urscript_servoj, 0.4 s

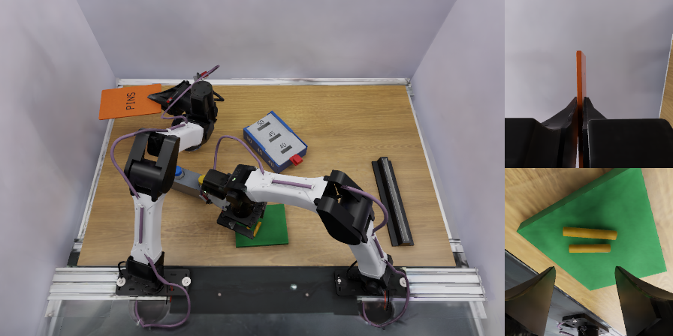R joints 65 119 92 -62 0 0, 154 25 52, 0 3 -100, 91 -42 -1, 65. L joints -17 127 83 42 -75 88, 511 327 203, 53 85 -1, 0 0 -100, 4. Camera -172 17 979, 49 1 -87, 0 -100 -1
servoj([1.1274, 2.0732, 1.6071, -1.0796, 0.0055, -0.0050]) # right
rq_move(63) # right
servoj([-0.2983, 2.2099, 1.4476, 0.7279, -1.3110, 1.5277]) # left
rq_move(243) # left

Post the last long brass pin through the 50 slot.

servoj([1.1176, 2.0836, 1.5457, -1.0103, 0.0145, -0.0113]) # right
rq_move(62) # right
rq_move(255) # left
